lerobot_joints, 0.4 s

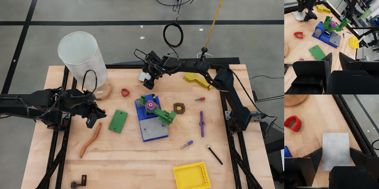R joints -33 132 94 -23 -5 -9, 286 -2 25, 18 44 -88, 93 -38 0, 68. L joints 3 45 40 -36 2 -38, -2 199 214, -1 -76 -65, -77 -41 49, 16. Camera -271 15 1049, 40 1 -92, 1 -100 -1
{"right_j1.pos": -32.8, "right_j2.pos": 132.2, "right_j3.pos": 93.8, "right_j4.pos": -22.6, "right_j5.pos": -5.5, "right_j6.pos": -9.4, "right_grip.pos": 85, "left_j1.pos": 2.7, "left_j2.pos": 45.0, "left_j3.pos": 40.0, "left_j4.pos": -36.0, "left_j5.pos": 1.6, "left_j6.pos": -37.8, "left_grip.pos": 20}

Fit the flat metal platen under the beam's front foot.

{"right_j1.pos": -32.8, "right_j2.pos": 132.1, "right_j3.pos": 94.2, "right_j4.pos": -23.0, "right_j5.pos": -5.5, "right_j6.pos": -9.4, "right_grip.pos": 33, "left_j1.pos": 2.7, "left_j2.pos": 45.0, "left_j3.pos": 40.0, "left_j4.pos": -36.0, "left_j5.pos": 1.6, "left_j6.pos": -37.8, "left_grip.pos": 26}
